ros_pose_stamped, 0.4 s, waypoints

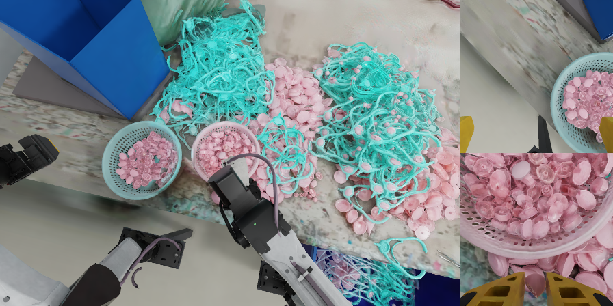R 235 4 140, 40 18 -90, 41 -91 0, 14. L 160 450 310, 33 32 -89, 72 -69 1, 94. Camera 151 3 752, 27 6 -96, 22 -98 0
right_pose: {position: {x: 0.2355, y: 0.0038, z: 0.1396}, orientation: {x: -0.952, y: -0.206, z: -0.223, w: 0.049}}
right_gripper: {position: 0.0138}
left_pose: {position: {x: 0.1598, y: 0.4504, z: 0.3097}, orientation: {x: -0.893, y: -0.382, z: -0.221, w: 0.087}}
left_gripper: {position: 0.0940}

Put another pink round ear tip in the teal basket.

right_pose: {position: {x: 0.2388, y: 0.1632, z: 0.1338}, orientation: {x: -0.906, y: -0.358, z: -0.207, w: 0.095}}
right_gripper: {position: 0.0071}
left_pose: {position: {x: 0.1599, y: 0.4504, z: 0.3097}, orientation: {x: -0.893, y: -0.382, z: -0.222, w: 0.087}}
